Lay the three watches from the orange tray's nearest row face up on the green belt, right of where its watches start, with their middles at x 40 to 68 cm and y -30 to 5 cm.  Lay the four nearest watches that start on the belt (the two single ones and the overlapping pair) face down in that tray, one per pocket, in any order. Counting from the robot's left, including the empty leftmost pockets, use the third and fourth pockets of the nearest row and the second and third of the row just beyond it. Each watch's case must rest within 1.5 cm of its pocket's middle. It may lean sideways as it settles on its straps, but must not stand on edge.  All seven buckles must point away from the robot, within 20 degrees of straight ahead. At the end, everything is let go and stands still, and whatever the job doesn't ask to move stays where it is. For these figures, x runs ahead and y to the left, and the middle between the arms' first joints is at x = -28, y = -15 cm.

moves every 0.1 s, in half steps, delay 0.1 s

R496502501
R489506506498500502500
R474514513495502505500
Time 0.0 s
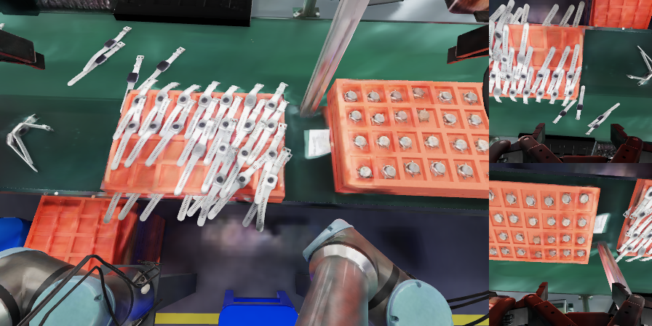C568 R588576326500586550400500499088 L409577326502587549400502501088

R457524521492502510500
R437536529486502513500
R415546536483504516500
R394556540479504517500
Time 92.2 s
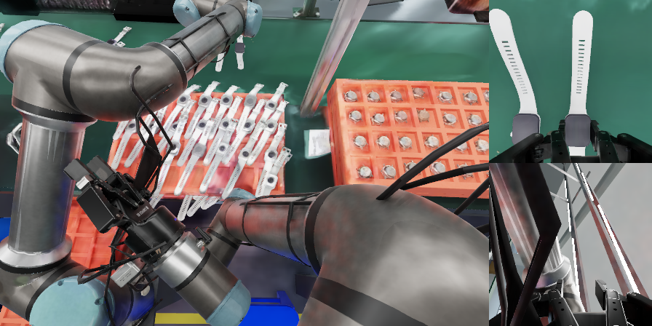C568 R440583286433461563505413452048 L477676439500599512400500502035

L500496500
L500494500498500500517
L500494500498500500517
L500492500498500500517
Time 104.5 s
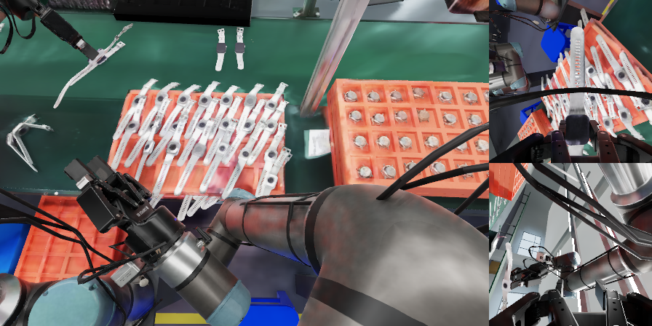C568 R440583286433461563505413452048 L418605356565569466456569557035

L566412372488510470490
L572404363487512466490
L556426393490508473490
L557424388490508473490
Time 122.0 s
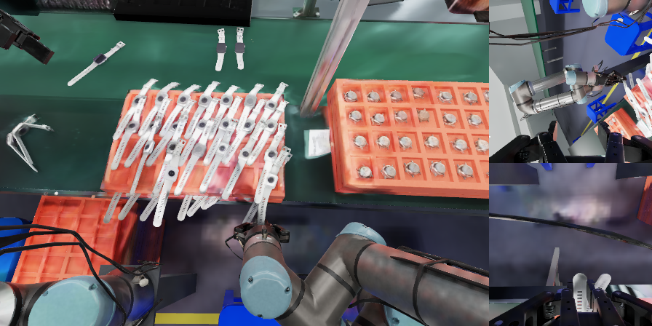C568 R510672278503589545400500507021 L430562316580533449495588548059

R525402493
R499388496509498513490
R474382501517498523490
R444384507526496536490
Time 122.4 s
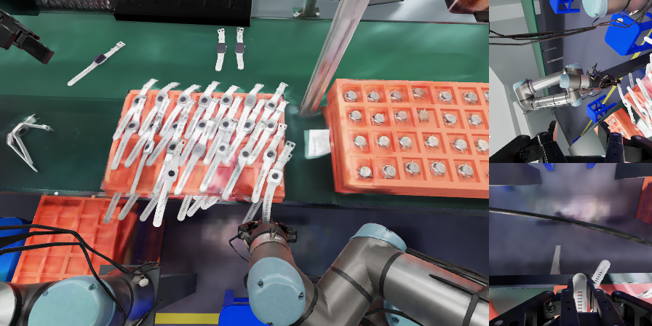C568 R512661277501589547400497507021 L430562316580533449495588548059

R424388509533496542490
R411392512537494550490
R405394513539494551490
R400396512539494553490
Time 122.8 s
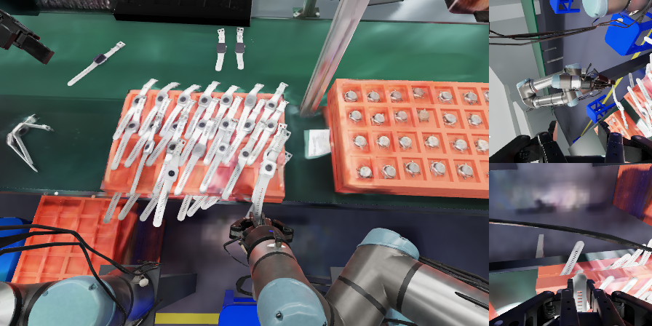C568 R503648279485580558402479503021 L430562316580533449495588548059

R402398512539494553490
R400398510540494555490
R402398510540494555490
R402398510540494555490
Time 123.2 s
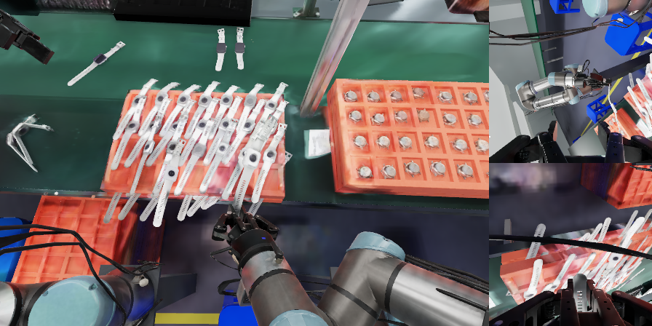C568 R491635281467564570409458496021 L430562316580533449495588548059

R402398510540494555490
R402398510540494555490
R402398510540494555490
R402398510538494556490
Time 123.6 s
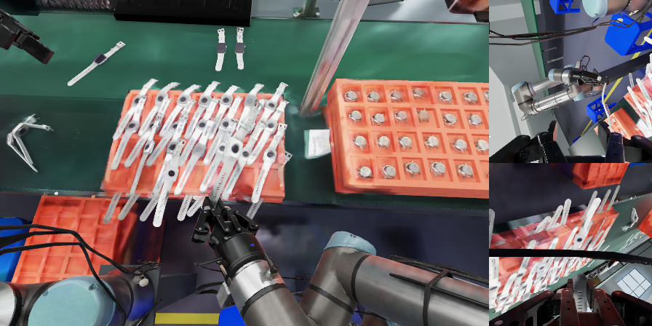C568 R479623282453542577421440485021 L430562316580533449495588548059

R402398510538494556490
R404398509539494553490
R404398509539494553490
R404400509539494553490
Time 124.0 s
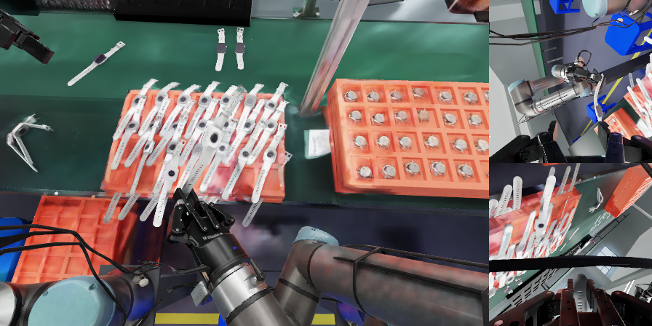C568 R467611283444518581437428472021 L430562316580533449495588548059

R404400509540494555490
R406400509540494555490
R406400509540494555490
R406400509540494555490
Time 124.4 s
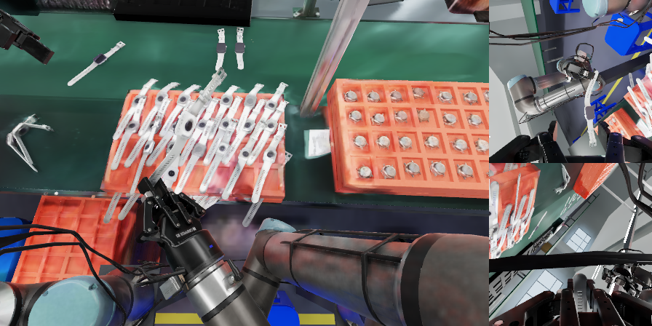C568 R455599285441491580455421458021 L430562316580533449495588548059

R405400507540494555490
R415412505534496548490
R427424505531496543490
R449448502522498530490
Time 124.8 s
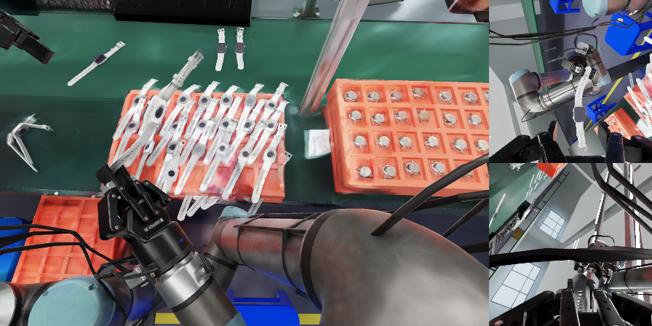C568 R444586286445464575475421444021 L430562316580533449495588548059

R467466501514498520490
R482482500508498511490
R492492500
R496496499
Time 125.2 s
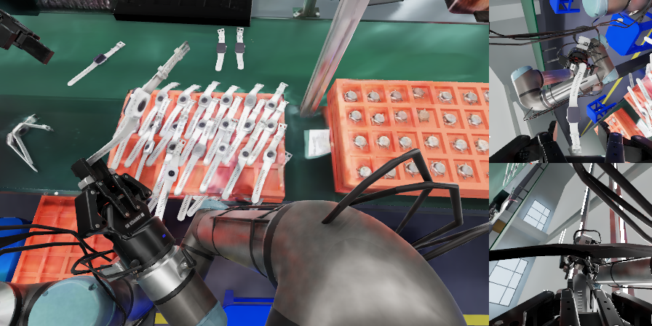C568 R441583286446457573480423440021 L430562316580533449495588548059

hold
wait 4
L524504495500500498500
L578516480494502493500
L645532452490504490500
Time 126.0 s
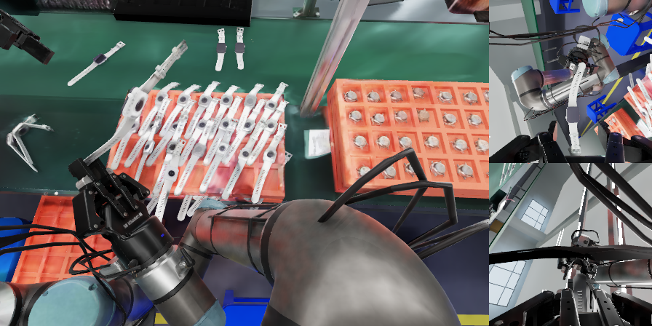C568 R440583286446457572481423439021 L431562316580532449495588548059

L698548421485506485500
L714558397483508485500
L684554399485506487500
L629540421490504490500
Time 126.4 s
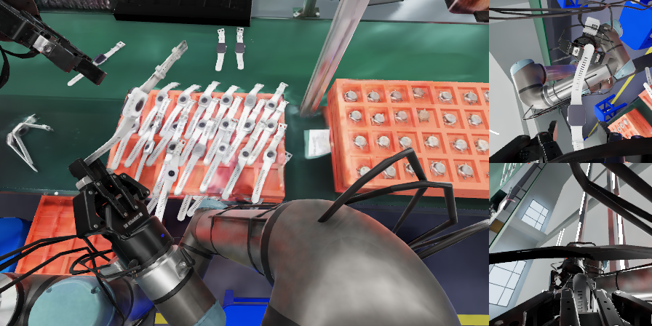C568 R440583286446457573480423440021 L457569306580523445502591542059

L577526448493502493500
L539514472
L520506486
L509502494
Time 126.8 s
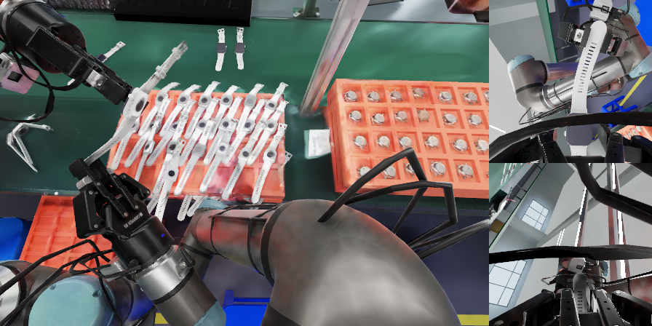C568 R440583286446457573480423440021 L463571301580520444504592539059

L504500497
hold
hold
L500500500502500500460
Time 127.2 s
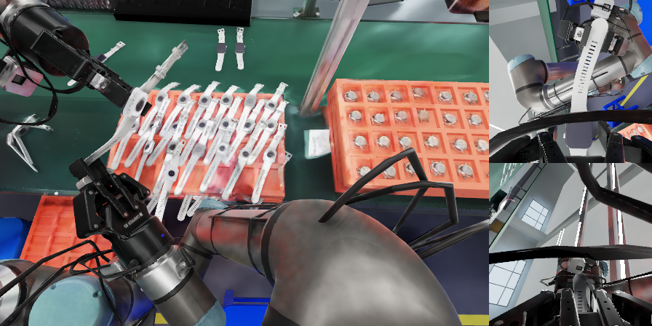C568 R440583286446457573481423440021 L464571300580520444504592539059

L498500500500500500460
L498500500500500502460
hold
L498500500500500502460
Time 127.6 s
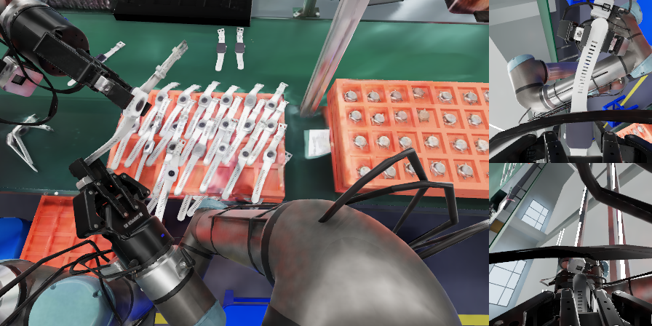C568 R441583286446457572481423440021 L464571301580520444504592539036

L500500500500500500465
L500500500500500500465
R500500500500500500528 L500500500500500500465
R500500500500500500528
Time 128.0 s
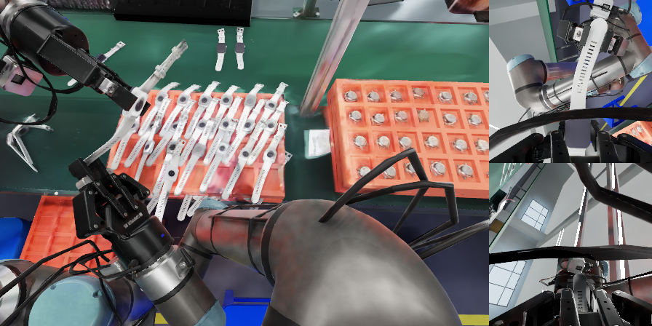C568 R440583286446457572481423440021 L464571301580521444504592539036

R500500500500500500528
R500500500500500500528
R500500500500500500521
R500500500500500500505
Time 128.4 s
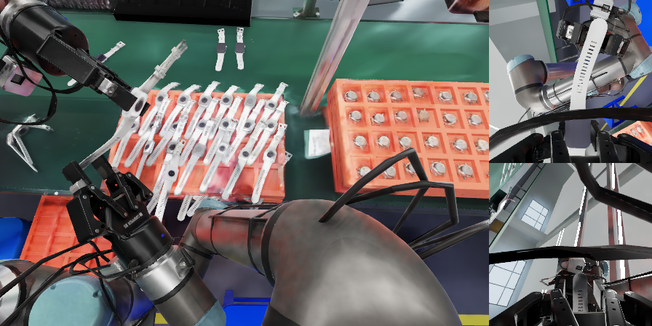C568 R440583286446457572481423440048 L464571300580521444504592539036

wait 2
L501500504
L500506510499504504490
L499516523498506509490
L495530538497510517490
L493544557497512525490
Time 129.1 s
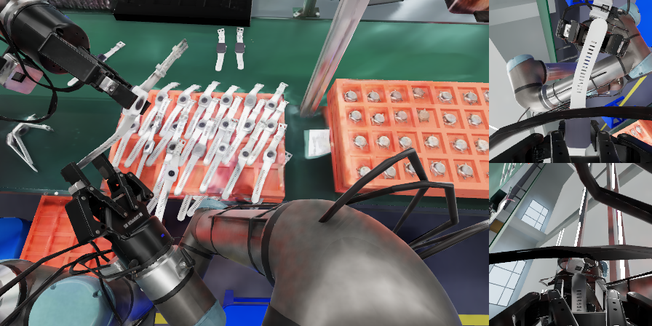C568 R440583286446457572481423440048 L464572302579522443503592539036

L491560575497514533490
L491576596496516542490
L489594618498514549490
L488612639499514557490
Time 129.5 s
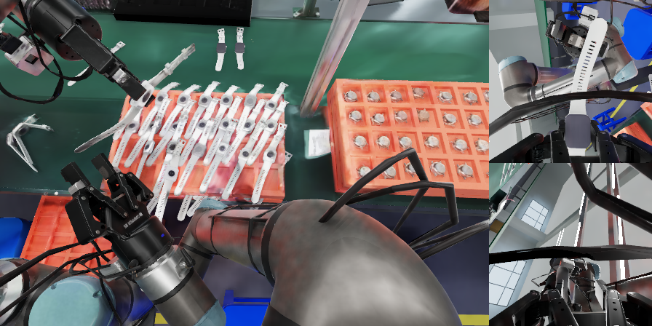C568 R440583286446457572481423440048 L463581313570534437489592538036

L486630662501510565490
L486646682505506573490
L486662703510500578490
L490628661508498562490
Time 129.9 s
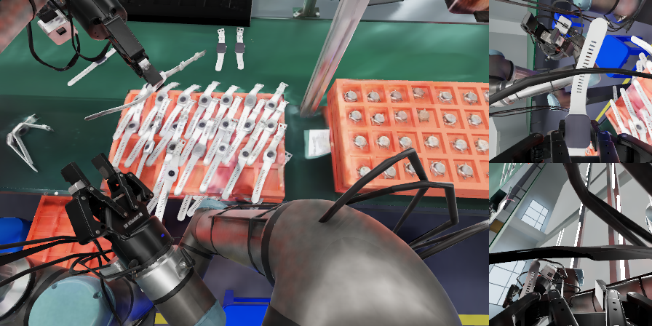C568 R440583286446457572481423440048 L461595331557550435469587539036

L489636676513492563490
L490646692518486566490
L490664720523478573490
L494634679520480557490
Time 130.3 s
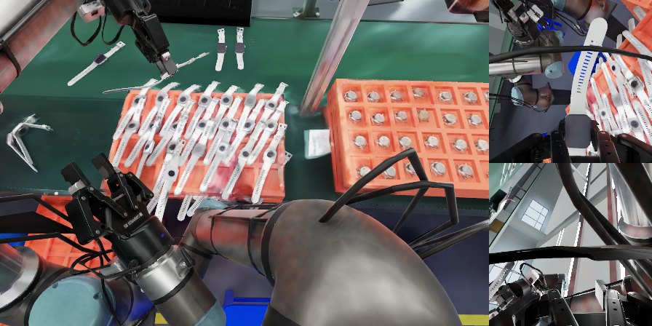C568 R440583286446457572481423440048 L460611353544568440445572542036

L495642695525474560490
L496646709528468560490
L498616668522474549490
L499626686526468550490
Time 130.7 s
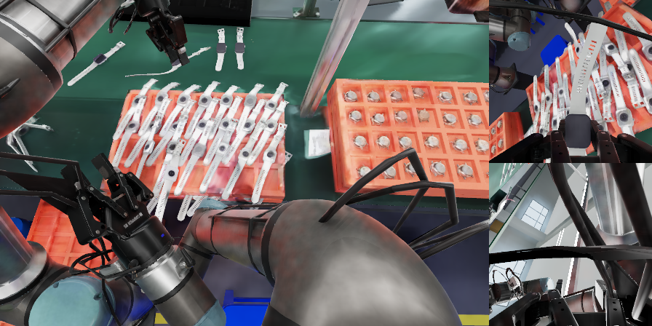C568 R440583286446457572481423440048 L459628376530583452425552541036

L500630698531462551490
L502640718537454552490
L503610675531462541490
L503610677534460538490
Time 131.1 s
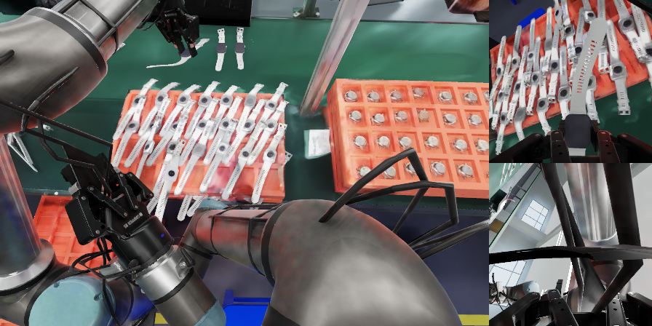C568 R440583286446457572481423440048 L459643400519593467411530534036

L505604673536458536490
L505604676537454533490
L505600675539452531490
L506590660536454527490
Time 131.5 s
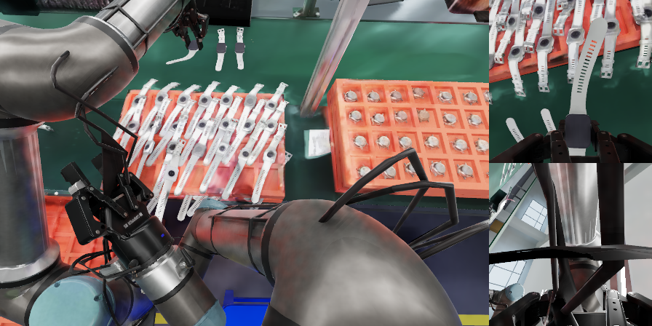C568 R440583286446457572481423440048 L460655420509598484403512520036

L506578638533460522490
L504562609528466517490
L504546579521476512490
L502530549514484507490
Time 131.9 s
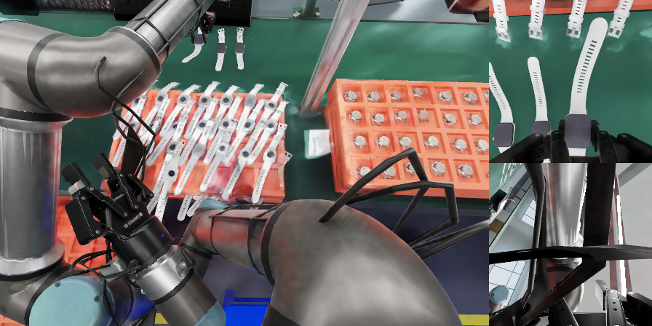C568 R440583286446457572481423440048 L460664437501600499400502504036

L502520528507492505490
L501512514
L502508508
L501506504
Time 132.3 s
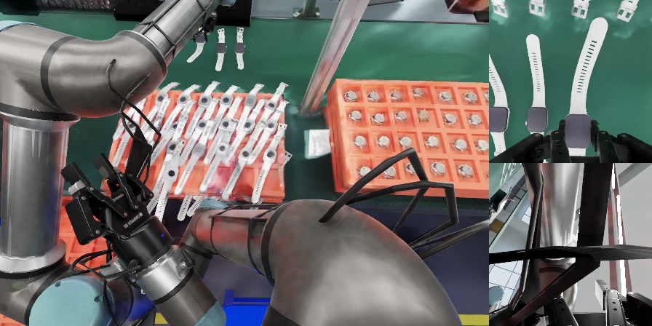C568 R440583286446457572481423440048 L460665439500600501400500502036

L500506502
L500504500
hold
hold
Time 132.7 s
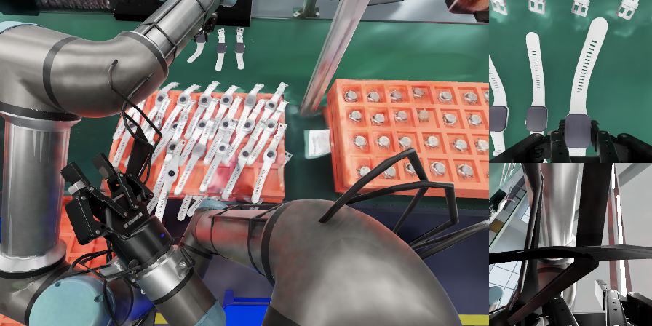C568 R440583286446457572481423440048 L460666439500600501400500501036

hold
L500522500
L500560500
L500580500
L500570498
L500550498
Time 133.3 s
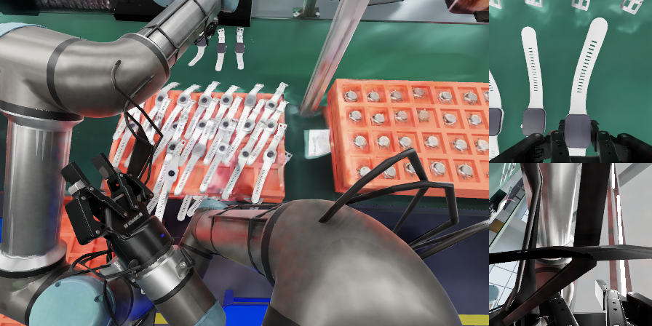C568 R440583286446457572481423440048 L460672440500600501400500501036

L500530498
L500514500
L500508500
hold
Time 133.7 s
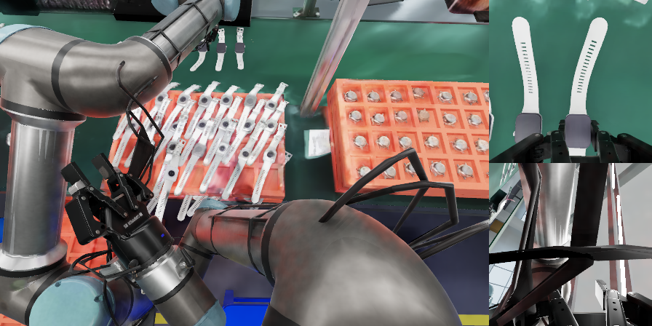C568 R440583286446457572481423440048 L460676439500600501400500502036

hold
hold
L500496500500500500517
L500496500500500500517
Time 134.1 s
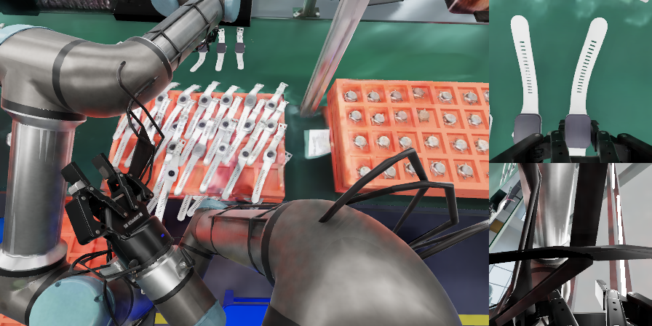C568 R440583286446457572481423440048 L460676439500600501400500502036

L500496500500500500517
L500496500500500500517
L500476500500500500516
L500456500
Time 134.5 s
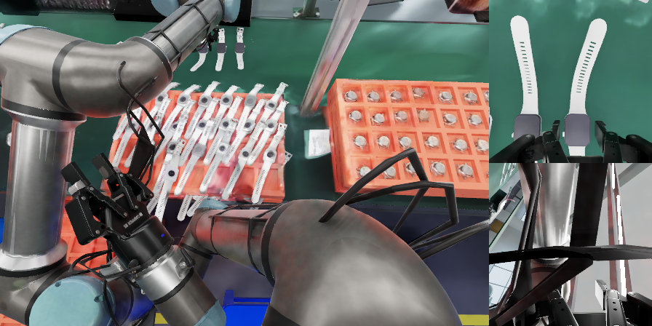C568 R440583286446457572481423440048 L460676439500600501400500502052

L494424501
L488392500
L480392502
L472400502
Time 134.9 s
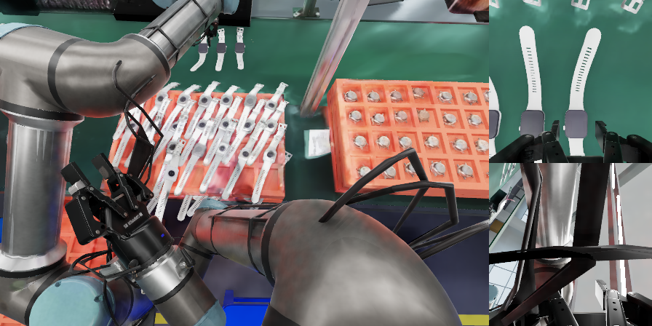C568 R440583286446457572481423440048 L460667439500600501400500502052

L476428501
L482454502
L488472500
L494484501
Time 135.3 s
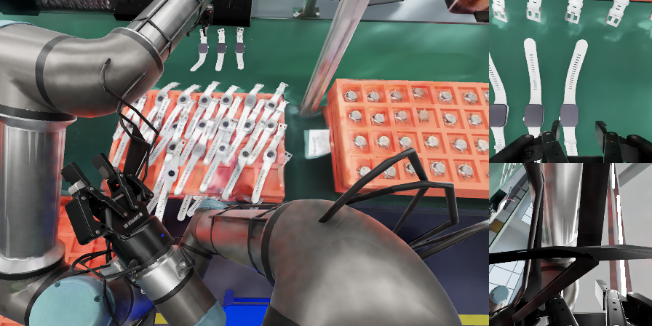C568 R440583286446457572481423440048 L457660439500600501400500502052

L496490501
L498492500
L498494500
hold
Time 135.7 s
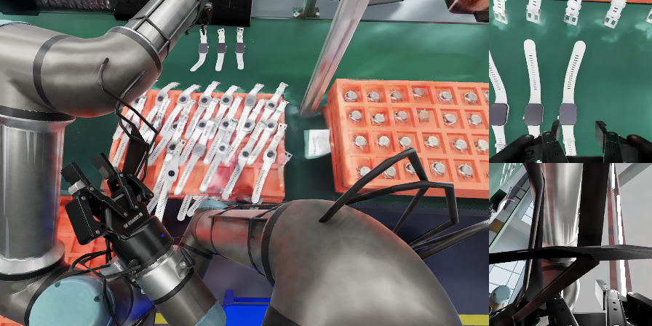C568 R440583286446457572481423440048 L457658439500600501400500502052

hold
hold
hold
hold
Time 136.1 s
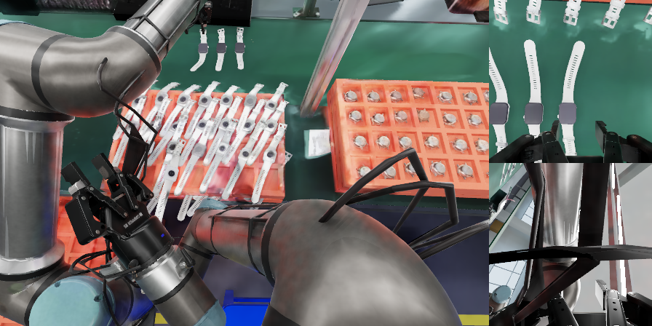C568 R440583286446457572481423440048 L456658439500600501400500502052

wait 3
L476504503
L408508509500504500500
L311514514500508500500
L208518509500514500500
L242514506500512500500
L185518489500516500500
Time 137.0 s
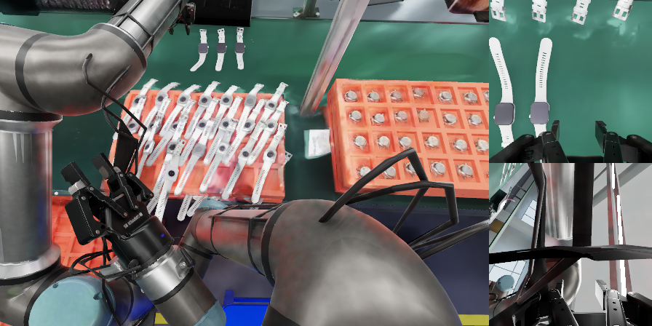C568 R440583286446457572481423440048 L433660441500600501400500505052

L264512485500512500500
L215516466498514500500
L284512471498510500500
L248514454498512500500
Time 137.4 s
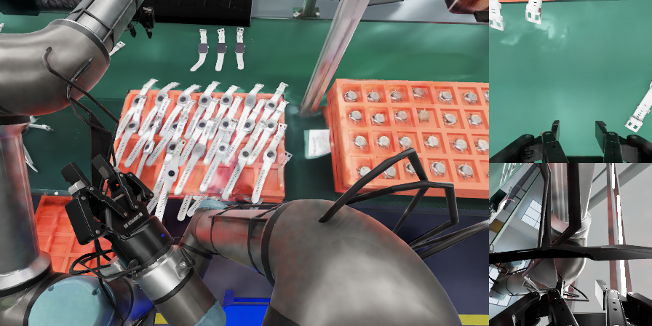C568 R440583286446457572481423440048 L401662439500600501401500511052

L247514441500512500500
L300510451500510500500
L335508454500508500500
L396504470500506500500
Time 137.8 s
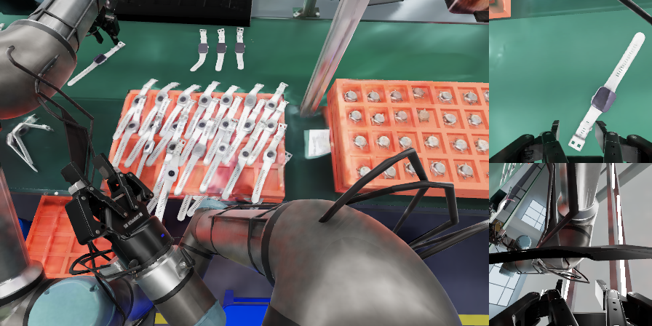C568 R440583286446457572481423440048 L374664433500600500401500515052

L439502480
L467500488
L485500495
L491498498
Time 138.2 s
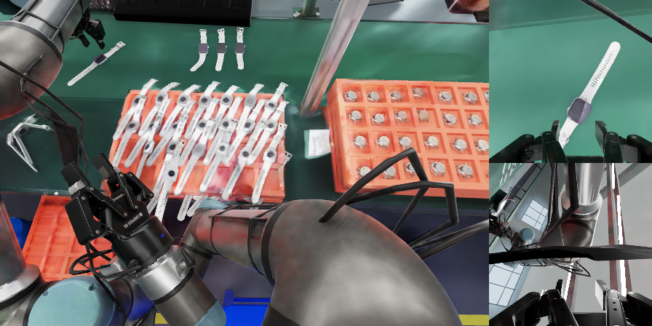C568 R440583286446457572481423440048 L367664431500600500401500517052

L496498499
hold
hold
hold
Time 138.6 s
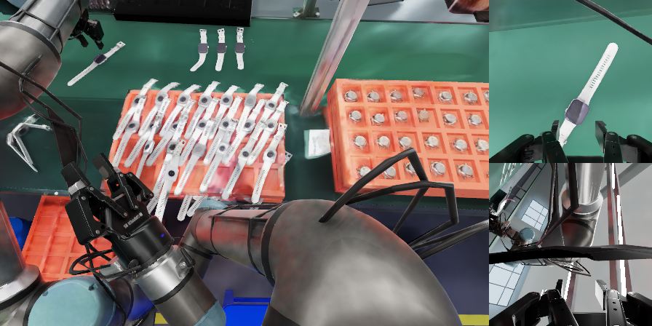C568 R440583286446457572481423440048 L366664430500600500401500517052

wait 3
L502504500500504500500
L500514498500514500500
L499528496500530500500
L499542494500548500500
L498556490500562500500
L496564489500570500500
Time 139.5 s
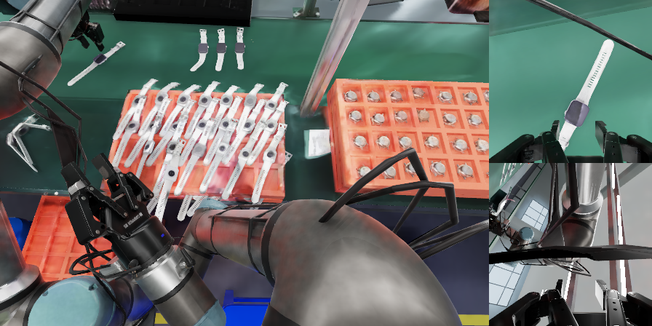C568 R440583286446457572481423440048 L366667430500600501405500530052

L495568487500572500500
L495566487498566500500
L496554489498552500500
L498538490498536500500
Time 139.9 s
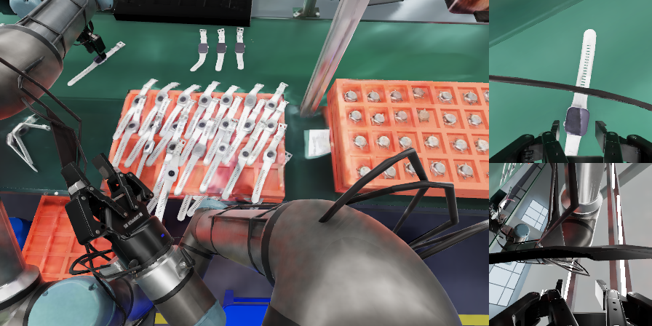C568 R440583286446457572481423440048 L366674429500600501417500556052

L499526494498522500500
L499518496500512500500
L497512496
L498510498
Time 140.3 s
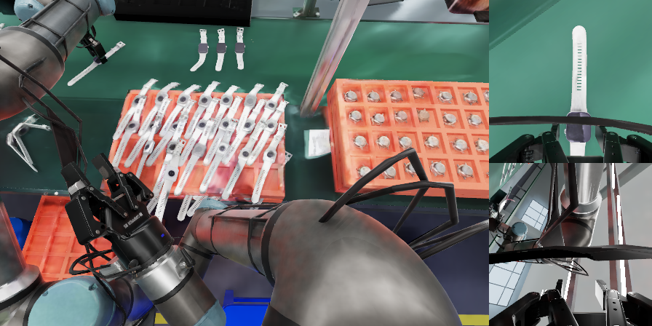C568 R440583286446457572481423440048 L366676428500600501423500563052

L498508498
L500504498
L500504500
hold
